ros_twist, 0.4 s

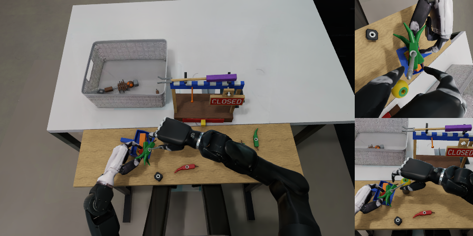R 416 80 156, 3 62 -79, 45 69 56, 30, tips 2 89 167, 2 138 186, -10 96 122, -27 101 119, -48 106 117. L 413 134 95, 33 -81 -49, 93 17 33, 15, tips -4 107 162, -3 144 171, 7 109 114, 24 112 115, 42 111 114. Camera 146 -12 862, 45 2 -89, -4 -100 -4

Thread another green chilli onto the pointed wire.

right_twist: {linear: {x: -0.012, y: -0.052, z: 0.069}, angular: {x: 0.00, y: 0.00, z: 0.01}}
right_gripper: {position: 0.036}
right_thumb: {thumb_x: 0.000, thumb_y: 0.000, thumb_z: 0.000}
right_index: {index_x: 0.000, index_y: 0.000, index_z: 0.000}
right_middle: {middle_x: 0.000, middle_y: 0.000, middle_z: 0.000}
right_ring: {ring_x: 0.000, ring_y: 0.000, ring_z: 0.000}
right_little: {little_x: 0.000, little_y: 0.000, little_z: 0.000}
left_twist: {linear: {x: 0.000, y: 0.000, z: 0.000}, angular: {x: 0.00, y: 0.00, z: 0.00}}
left_gripper: {position: 0.000}
left_thumb: {thumb_x: 0.000, thumb_y: 0.000, thumb_z: 0.000}
left_index: {index_x: 0.000, index_y: 0.000, index_z: 0.000}
left_middle: {middle_x: 0.000, middle_y: 0.000, middle_z: 0.000}
left_ring: {ring_x: 0.000, ring_y: 0.000, ring_z: 0.000}
left_little: {little_x: 0.000, little_y: 0.000, little_z: 0.000}
